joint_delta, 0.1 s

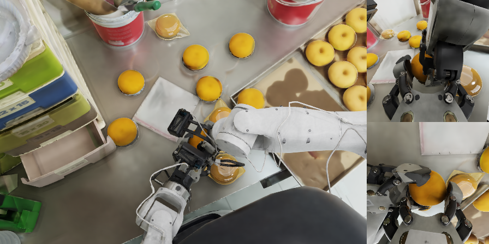R joints -29 -42 11 -112 -24 27 65, 368 -117 62, 22 23 -95, 60 -80 -5, 90. L joints 92 -91 -58 -91 106 -22 -2, 365 -115 75, 58 -78 -22, -81 -57 -11, 77. Camera 197 23 1001, 26 -12 -96, -42 -91 0

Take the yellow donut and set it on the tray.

R501498501502502498503495 L500500500500500500500497
